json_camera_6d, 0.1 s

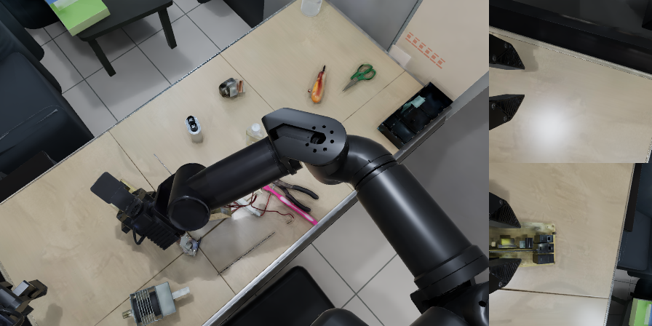R -286 103 884, -46 -5 88, 59 -76 26, 39. L -435 279 720, -15 22 96, 58 -77 26, 32. Camera 904, 0 -33 -95
{"right": {"position": [-0.286, 0.103, 0.884], "rotation": [-0.659, -0.647, -0.384, 0.593, -0.760, 0.265], "gripper": 0.039}, "left": {"position": [-0.435, 0.279, 0.720], "rotation": [-0.803, -0.595, 0.013, 0.577, -0.773, 0.264], "gripper": 0.032}}

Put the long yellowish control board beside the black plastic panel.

{"right": {"position": [-0.286, 0.102, 0.884], "rotation": [-0.659, -0.648, -0.382, 0.594, -0.760, 0.264], "gripper": 0.000}, "left": {"position": [-0.435, 0.279, 0.720], "rotation": [-0.803, -0.596, 0.013, 0.578, -0.773, 0.263], "gripper": 0.032}}
